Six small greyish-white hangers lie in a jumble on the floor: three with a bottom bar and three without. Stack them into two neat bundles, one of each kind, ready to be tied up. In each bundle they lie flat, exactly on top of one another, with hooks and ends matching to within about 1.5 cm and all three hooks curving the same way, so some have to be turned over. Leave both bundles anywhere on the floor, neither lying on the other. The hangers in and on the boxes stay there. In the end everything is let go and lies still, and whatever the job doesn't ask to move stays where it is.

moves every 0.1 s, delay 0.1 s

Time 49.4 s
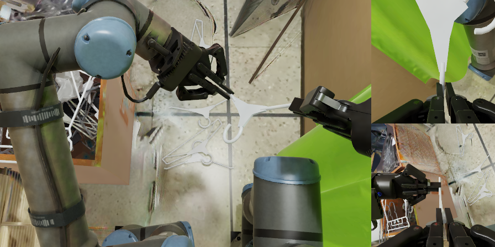C573 R539621292455575549574562474005 L520657312573562471437546438006

L500500500500501500494
L500500499500500500494
hold
hold
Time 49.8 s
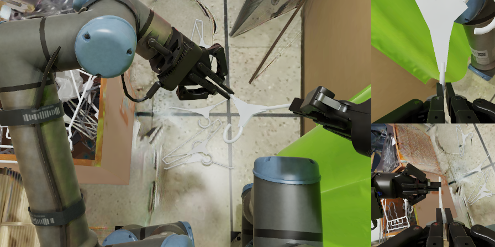C573 R539621292455575549574562474005 L521657312573562471436546438006

hold
hold
R500500500500500500540
R500500500500500500540 L500500500
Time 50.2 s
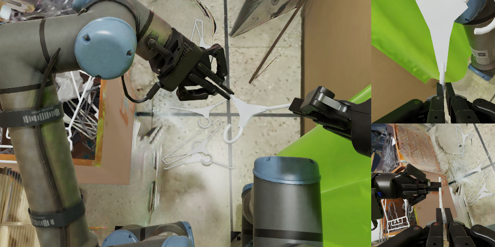C573 R539621292455575549574562474005 L521657312573562471437546438006

R500500500500500500540
R500500500500500500533
R500500500500500500521 L496507505
R500500500500500500509 L492514509
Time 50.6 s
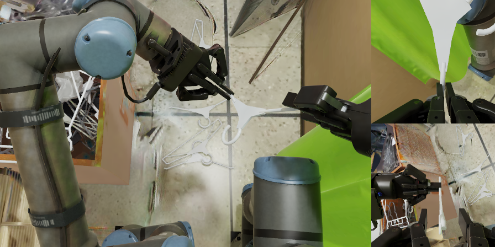C573 R539621292455575549574562474045 L521657312573562471437546438006

L483533521499500501495
L477547530497500503495
L481562539492499510495
L489568540488497517495
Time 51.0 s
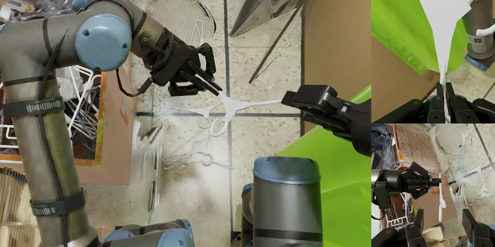C573 R539621292455575549574562474050 L515669320572563470435543437006

L499572541486495522495
L502573541487493523495
L503573541489490523495
L502573541491489523495
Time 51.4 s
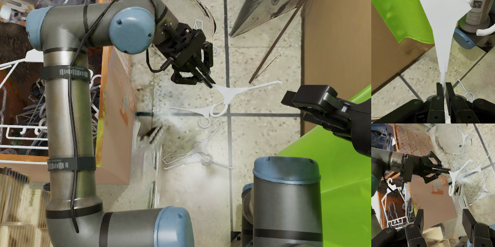C573 R539621292455575549574562474050 L514695335555575464432515428006

L501572541494487524495
L502573541495487524495
L502573541498485524495
L503573541499484524495
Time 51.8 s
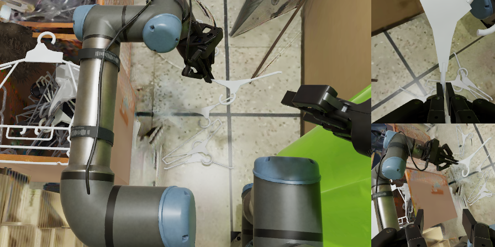C573 R539621292455575549574562474050 L515722350536587466444491417006

L504572541502481523495
L505573540503480522495
L504574540505478520495
L503574539505477518495
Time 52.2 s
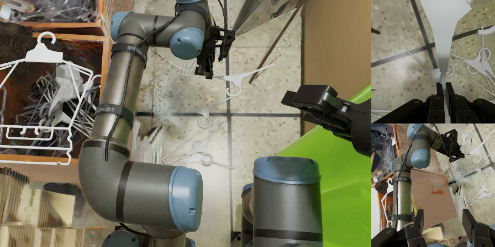C573 R539621292455575549574562474050 L516748366517595475470481406006

L501574540507473515495
L501573540508472514495
L500573540510471511495
L500573539510472509495
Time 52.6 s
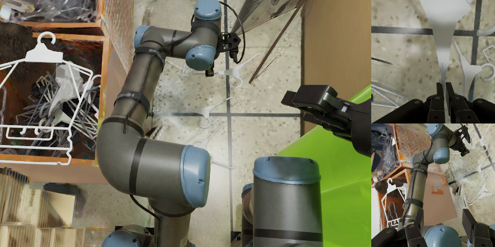C573 R539621292455575549574562474050 L517774381504599488506488401006

L499564527508479505495
L500555516505487503495
L500537505502495501495
L500526502
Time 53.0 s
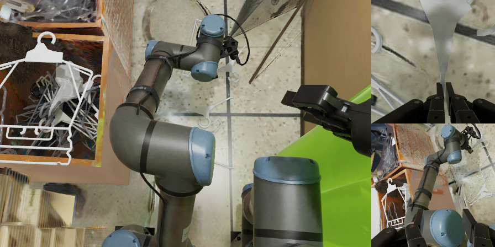C573 R539621292455575549574562474050 L517796391500600499530499405006

L499516499
L499514499
L499509499
L500505499
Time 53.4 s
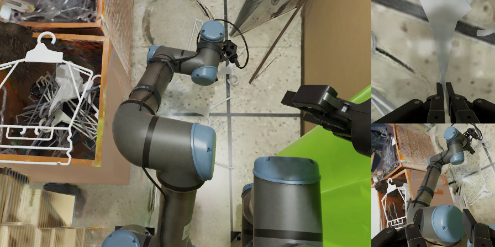C573 R539621292455575549574562474050 L517801391499600499531499405006

L500503499500500501514
L499503499500500501513
L499503499500500500513
L499502499
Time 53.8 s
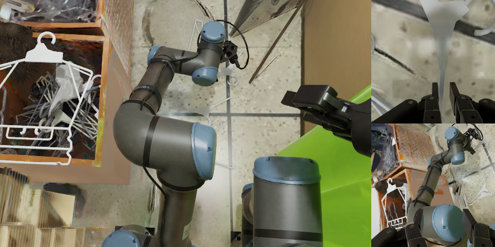C573 R539621292455575549574562474050 L517802391499600499531500405018

hold
hold
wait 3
L501492499499501500500
L501484499499503500500
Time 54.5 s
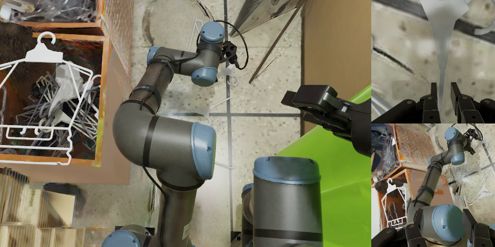C573 R539621292455575549574562474050 L517802391499600499531499405019

L504477494500522500500
L507476489500540499500
L510483483500557498500
L510489482499562498500
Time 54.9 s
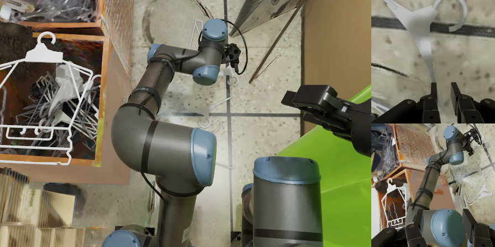C573 R539621292455575549574562474050 L519796388499600498499498400019

L510494481499566498500
L509493481499566498500
L509496480499565497500
L509498480499565497500
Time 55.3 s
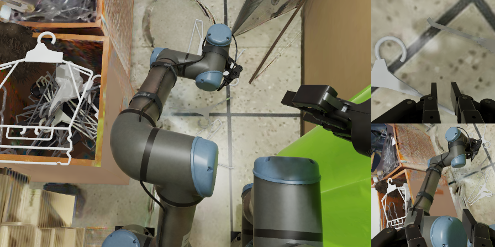C573 R539621292455575549574562474050 L522794381500600497425498434019

L509500480499565497500
L509499480500565497500
L509499480500565496500
L509500480499565495500
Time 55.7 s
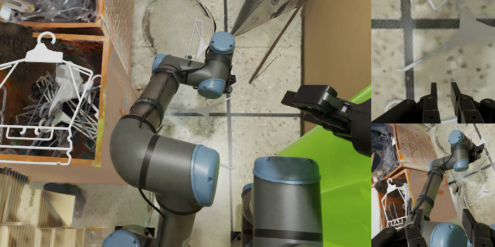C573 R539621292455575549574562474050 L525794373500600495401501512019

L509501481499562496500
L508501481499559496500
L506500485500543497500
L504499491500529497500
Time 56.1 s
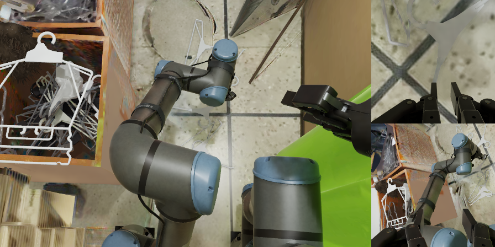C573 R539621292455575549574562474050 L528795366501600493437506578019

L502499496500512499500
L501498499500505499500
hold
hold
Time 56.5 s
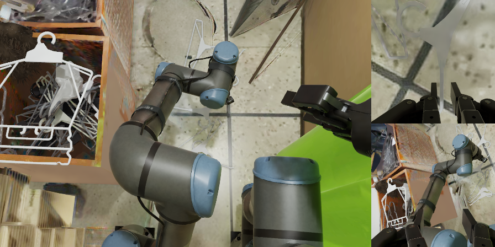C573 R539621292455575549574562474050 L528795364501600492452508588019

hold
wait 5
L501507499
L501513498
L501520498
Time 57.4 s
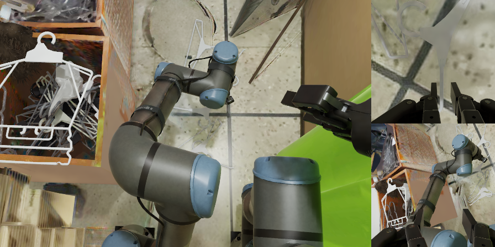C573 R539621292455575549574562474050 L528796364502600493452507588019

L501523498500500501500
L501519498
L500514499
L500507499
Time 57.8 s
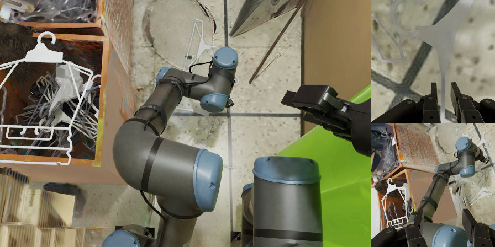C573 R539621292455575549574562474050 L529802364501600493452507587019

L500505500
L500503499
L500502499
L500502500500500500481
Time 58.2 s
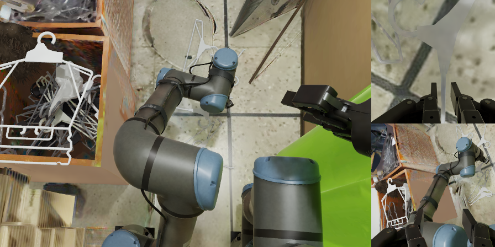C573 R539621292455575549574562474050 L529803364501600493452507587019

L500502500500500500481
L500502500500500500483
L500502499500500500495
L500501499500500500495
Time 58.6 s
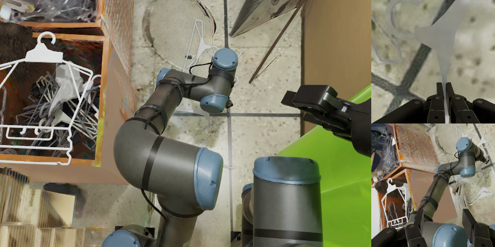C573 R539621292455575549574562474050 L529804364501600493452507588006

L500501499500500500495
L500496499
L500491499
L500479499
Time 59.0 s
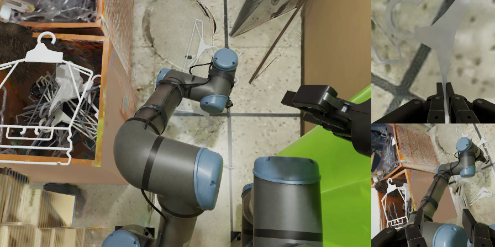C573 R539621292455575549574562474050 L529803363501600493452507587006

L501469501
L501471501
L500478501
L500489501
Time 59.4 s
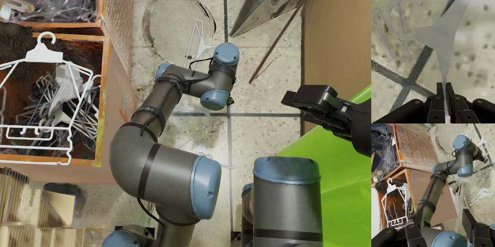C573 R539621292455575549574562474050 L529795363501600493452507587006

L500493502
L500498502
L500498502
hold
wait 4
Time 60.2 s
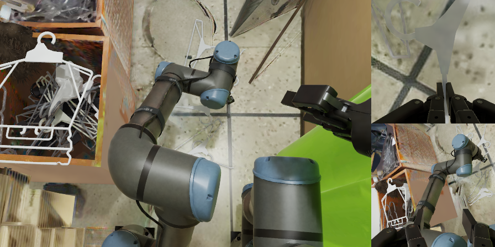C573 R539621292455575549574562474050 L529793363501600493452507587006

L504499508500498500495
L508499516500496501495
L519502537500491501495
L526504552500488501495
L533505567501484501495
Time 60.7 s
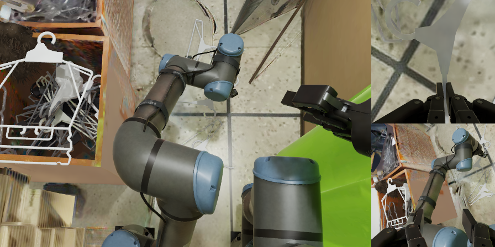C573 R539621292455575549574562474050 L533792373501600494446506584006

L534504570502483501495
L534506569503482501495
L531507566503483500495
L523508546502487500495
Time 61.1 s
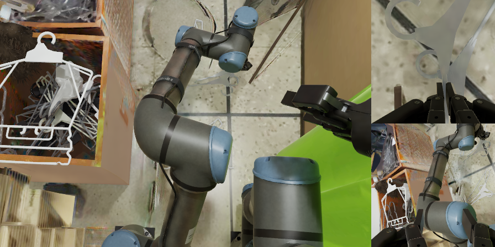C573 R539621292455575549574562474050 L545793398501600497429503570006

L516506532502491500495
L508505511500496500495
L503504505
L501503498
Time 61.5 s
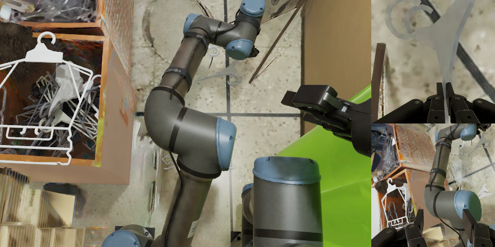C573 R539621292455575549574562474050 L551794409502600499422502563006

L500503499
L500503499
L500502499
L500502499
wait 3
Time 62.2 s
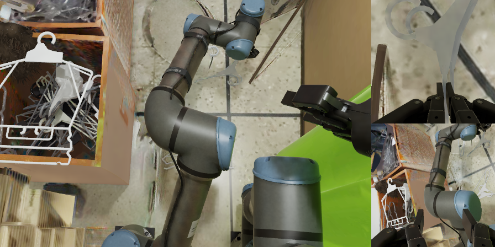C573 R539621292455575549574562474050 L551795409502600499422502563006

hold
L498505504
L496509507
L494513509
L495513509
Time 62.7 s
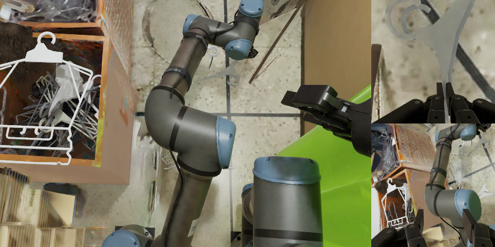C573 R539621292455575549574562474050 L550797410502600498422502563006

L497512506
L499510503
L500504501
L500502500
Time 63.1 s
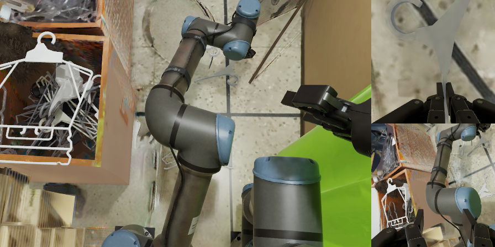C573 R539621292455575549574562474050 L549802412502600499422502563006

L500500500499500501514
L500500500500500501513
L500500500500500501513
hold
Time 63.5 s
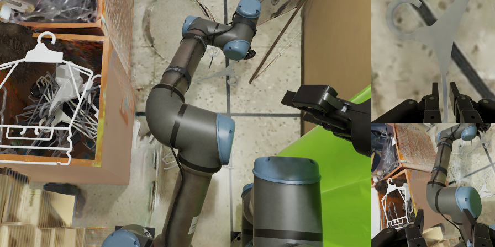C573 R539621292455575549574562474050 L549802412501600498422502563018

L500497501
L500498501
L500498501
hold
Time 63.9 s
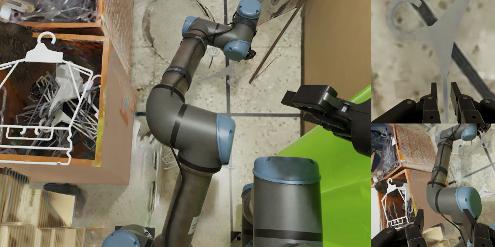C573 R539621292455575549574562474050 L549802412501600498422502563019

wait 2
L499492498
L499484496
L492480475498501500500
L485482456496501500500
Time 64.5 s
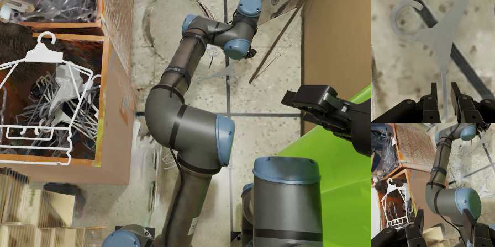C573 R539621292455575549574562474050 L548798411501600498422502563019

L478487435495502500500
L476490432496502500500
L474496426497502500500
L474497427497501499500
